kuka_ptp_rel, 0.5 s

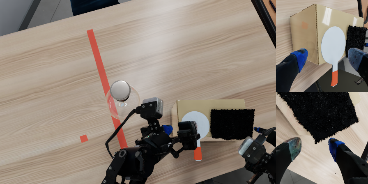R joints -47 35 13 87 -12 11 8, 158 -323 76, 70 2 -72, 53 -69 50, 41. L joints -9 2 48 81 -47 20 40, 228 -156 121, 28 -70 -66, -25 -72 65, 63. Camera 132 -14 817, 29 -9 -95, -29 -96 0

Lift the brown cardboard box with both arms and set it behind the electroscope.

R: PTP_REL {A1 1.75, A2 -1.59, A3 -2.38, A4 2.74, A5 -1.05, A6 -0.68, A7 -4.09}
R: GRIP(40.5)
L: PTP_REL {A1 -2.70, A2 1.79, A3 5.49, A4 -3.42, A5 -3.80, A6 3.30, A7 -4.68}
L: GRIP(61.8)
